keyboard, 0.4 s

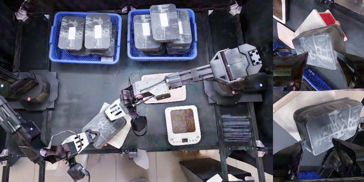R -88 787 58, -43 85 -31, -68 -53 -51, 56. L -166 764 -30, 51 84 17, -76 54 -37, 54. Camera 952, 1 98 20, 100 -1 0

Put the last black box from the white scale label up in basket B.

R> d11 f6 w6 x2 L> a3 f18 s3 x1
